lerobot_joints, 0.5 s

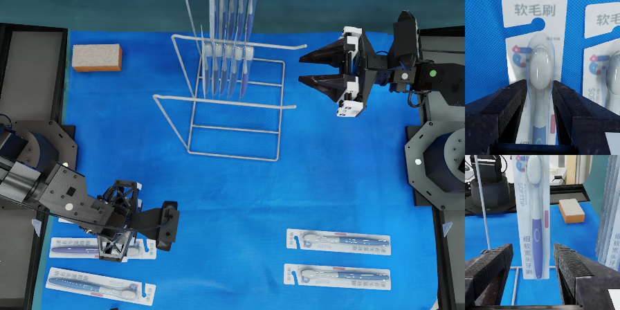R joints -35 -13 61 -38 -55 25, 129 -108 215, 8 100 -2, 100 -8 -2, 33. L joints -28 0 46 -2 45 -19, -128 237 13, -1 1 -100, -99 12 1, 20. Camera -162 28 768, 24 -1 -97, 0 -100 1
{"right_j1.pos": -35.2, "right_j2.pos": -12.9, "right_j3.pos": 61.2, "right_j4.pos": -38.5, "right_j5.pos": -54.7, "right_j6.pos": 25.2, "right_grip.pos": 52, "left_j1.pos": -27.7, "left_j2.pos": -0.2, "left_j3.pos": 45.6, "left_j4.pos": -1.9, "left_j5.pos": 45.0, "left_j6.pos": -19.3, "left_grip.pos": 31}

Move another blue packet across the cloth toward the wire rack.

{"right_j1.pos": -35.2, "right_j2.pos": -12.9, "right_j3.pos": 61.2, "right_j4.pos": -38.5, "right_j5.pos": -54.7, "right_j6.pos": 25.2, "right_grip.pos": 52, "left_j1.pos": -25.6, "left_j2.pos": -2.7, "left_j3.pos": 37.4, "left_j4.pos": -1.3, "left_j5.pos": 56.2, "left_j6.pos": -23.0, "left_grip.pos": 8}
